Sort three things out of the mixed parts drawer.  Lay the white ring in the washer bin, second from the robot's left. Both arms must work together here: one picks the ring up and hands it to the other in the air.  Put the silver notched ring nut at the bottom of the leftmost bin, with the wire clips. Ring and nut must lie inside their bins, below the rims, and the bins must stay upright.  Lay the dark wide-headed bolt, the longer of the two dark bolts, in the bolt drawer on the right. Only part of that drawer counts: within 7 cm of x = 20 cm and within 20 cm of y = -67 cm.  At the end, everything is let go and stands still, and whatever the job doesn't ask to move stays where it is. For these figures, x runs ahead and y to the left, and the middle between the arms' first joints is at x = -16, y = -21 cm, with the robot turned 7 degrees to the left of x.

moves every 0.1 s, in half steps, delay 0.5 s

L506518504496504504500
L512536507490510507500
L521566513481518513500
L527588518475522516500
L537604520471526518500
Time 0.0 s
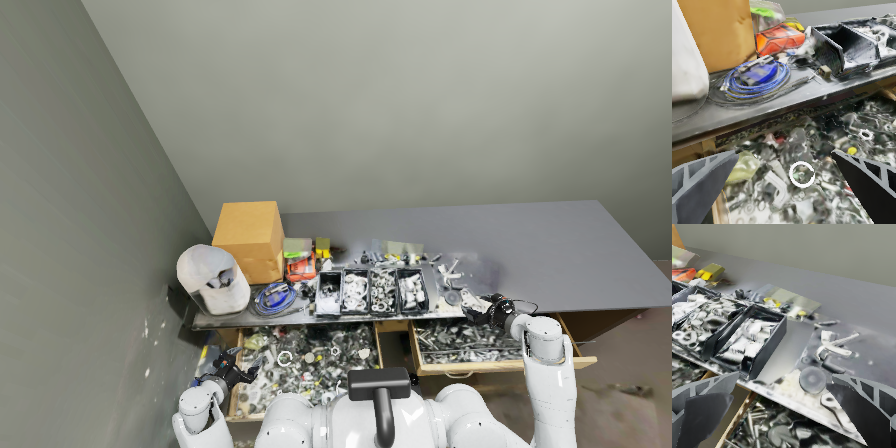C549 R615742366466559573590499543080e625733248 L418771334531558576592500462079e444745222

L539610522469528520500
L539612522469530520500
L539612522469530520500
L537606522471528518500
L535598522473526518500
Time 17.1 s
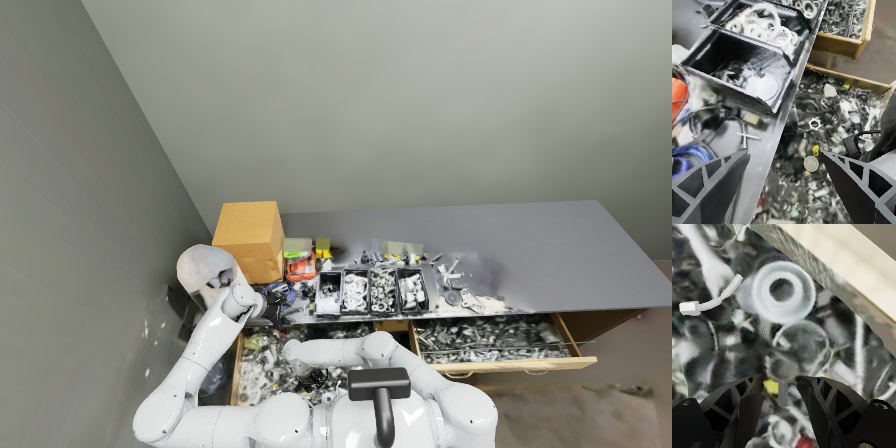C549 R473832319519597482430500429019e531734320 L455758364553582520535500406059e397700275

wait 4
R502478502500504500492
R506456502500506500492
R535430510500530500492
R565414514498556498492
R596422528496574500492e645456581
R608436531494582502492e664454565
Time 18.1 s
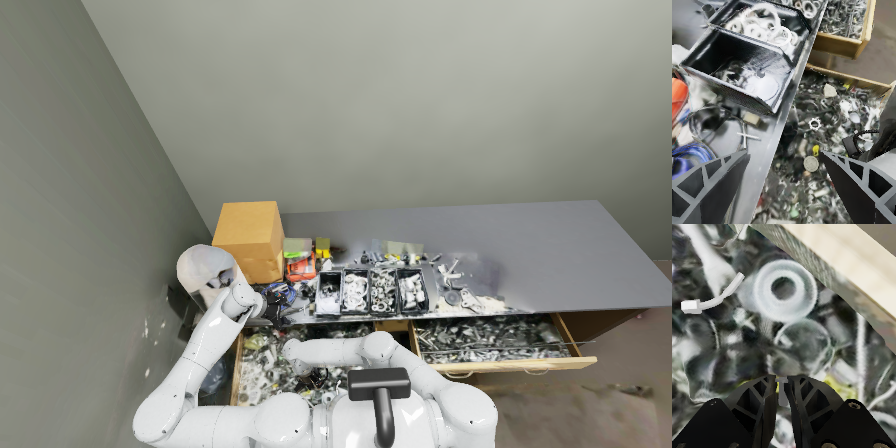C549 R473830318519596481429500429009e535733322 L455758364553582520535500406059e397700275

R626462540496586500492
R626476536494588502492
R628484532492588501492
R628488532492590501492
R628490530492590501492
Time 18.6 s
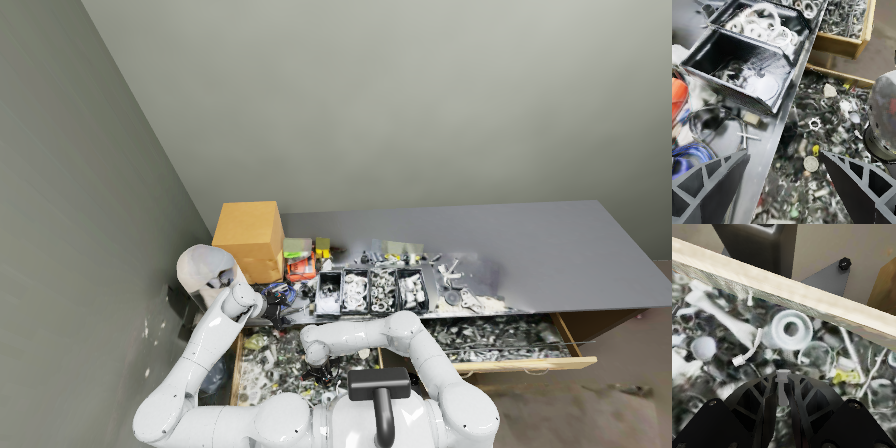C549 R489813321507595470404499473009e560727333 L455758364553582520535500406059e397700275

R628490530492590501492
R628490530494590504492
R630490530496590504492
R632492528496590506492
R632492528498590506492e585456365
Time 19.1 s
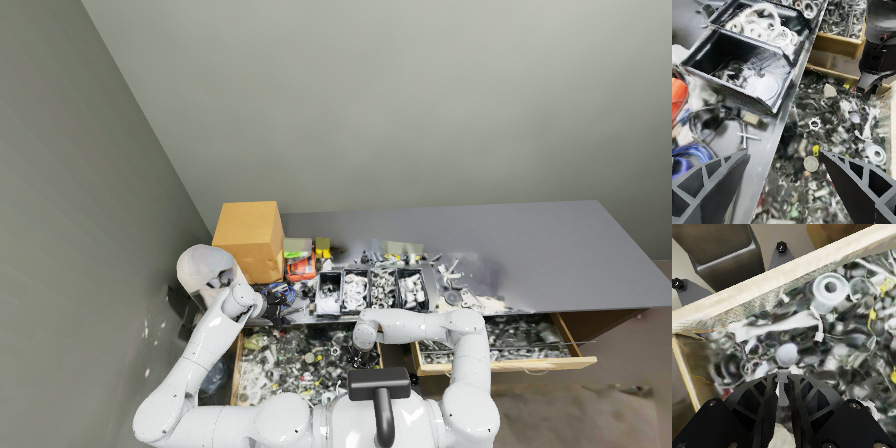C549 R517809329483594469410498544010e599723330 L455758364553582520535500406059e397700275

R636494529500590504492e566446372
R635494525498590506492
R637500525498586506492
R638502529500584504492
R638518533498576502492
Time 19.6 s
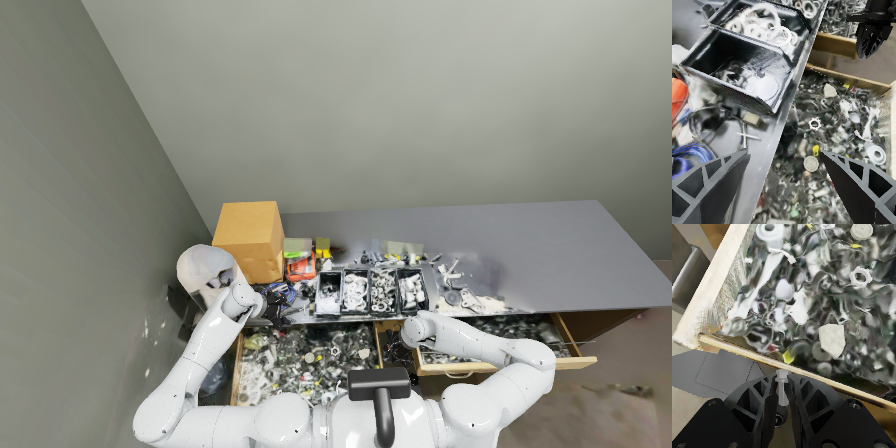C549 R550806339458590492478498598010e631713301 L455758364553582520535500406059e397700275

R634532533498566502492
R622550538500548502492
R616562537500534500492
R588562534500522498492
R562554526498516498492
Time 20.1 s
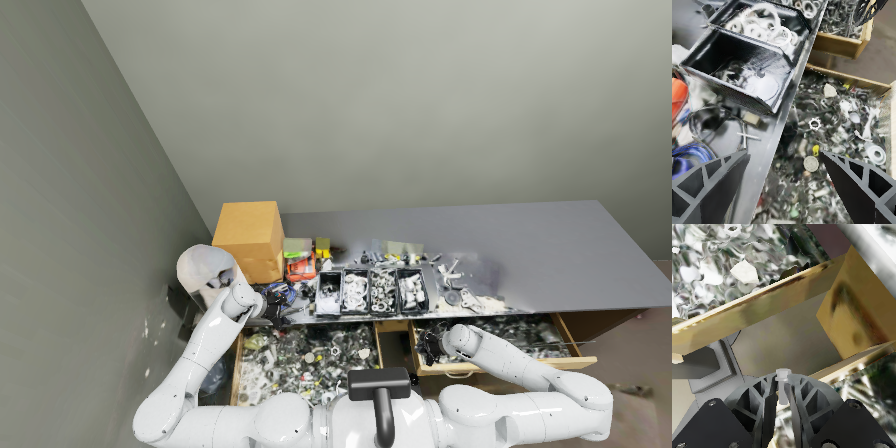C549 R582805348458587526552499585010e640701281 L455758364553582520535500406059e397700275

R529542520498510502492
R511534515
R497530510
R491528509
R494516504500500500514
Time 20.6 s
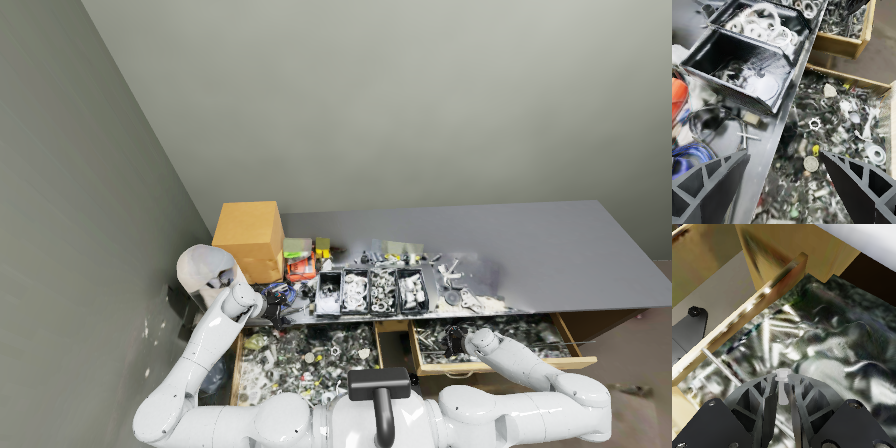C549 R607818357467587538575499566010e639703281 L455758364553582520535500406059e397700275

R498506502500500500514e498510494
R502502498500500498511e501506492
R500502496
R498502494
hold
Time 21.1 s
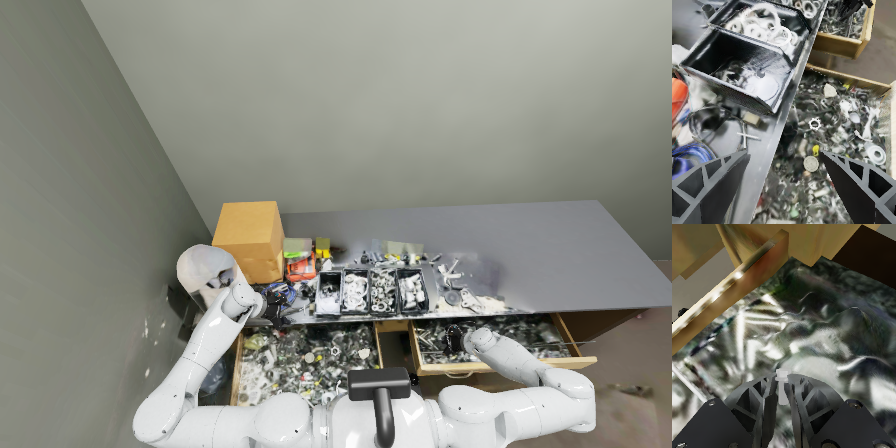C549 R607825360467587538576500565011e638708285 L455758364553582520535500406059e397700275

hold
hold
hold
hold
hold
